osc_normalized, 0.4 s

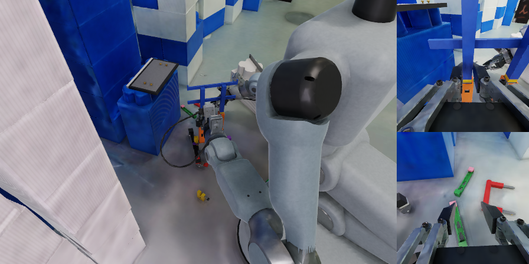R 560 -148 97, 65 38 -66, 47 -88 -4, 45. L 405 55 299, 84 -48 -26, -50 -86 0, 16. Camera -143 566 1000, 50 -44 -75, -66 -75 0

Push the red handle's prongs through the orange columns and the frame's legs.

[0.163, -0.077, -0.147, -0.018, 0.044, -0.227, 0.13, 0.000, 0.000, 0.000, 0.000, 0.000, 0.000, 1.00]
